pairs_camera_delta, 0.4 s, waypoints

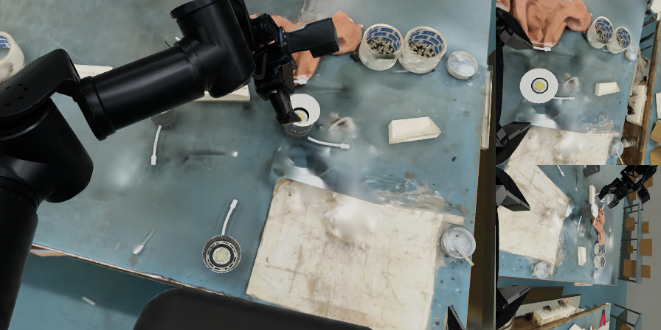R 345 203 637, -6 -55 84, 100 -5 5, 107. L 91 -128 825, 48 32 82, 2 93 -37, 107. Camera 847, 2 -37 -93

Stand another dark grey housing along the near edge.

L: position x=+16 y=+23 z=+57 rotation rx=+0.0 ry=-0.2 rz=+0.1
